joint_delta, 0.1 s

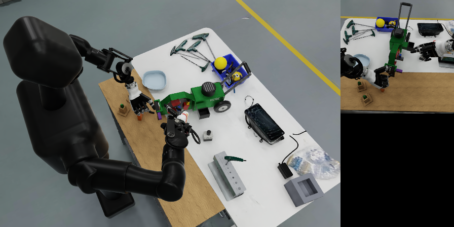R joints 83 -38 -7 98 11 -18 -24, 398 -31 261, 8 99 -14, 70 -16 -70, 66, tips -41 113 188, -39 193 200, -47 126 145, -65 132 133, -87 137 128. L joints -40 31 -22 -81 -32 27 40, 354 66 122, 55 -82 -16, -21 5 -98, 28, tips 36 107 196, 39 170 208, 41 119 149, 61 124 139, 84 127 136. Camera 92 -569 1270, 24 44 -86, 87 -49 0

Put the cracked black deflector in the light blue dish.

R500500500500500500500505t500500500i500500500 L486490505520498495502507t500501500i500499500
